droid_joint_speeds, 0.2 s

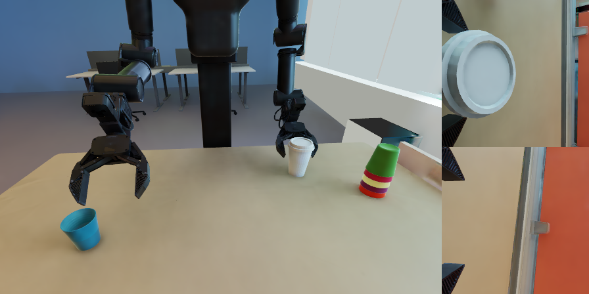R joints 10 -9 3 -99 -4 26 6, 484 -226 172, 81 12 -57, 15 -99 2, 103. L joints 38 19 -11 -60 19 -47 -1, 151 303 68, 86 -6 -50, -7 -100 0, 103. Camera 806 -2 466, -89 2 -45, 3 100 -3

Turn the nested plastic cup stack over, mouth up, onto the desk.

[0.00, 0.00, 0.00, 0.00, 0.00, 0.00, 0.00, 0.00, 0.38, 0.07, 0.03, -0.26, -0.01, -0.13, 0.06, 0.00]
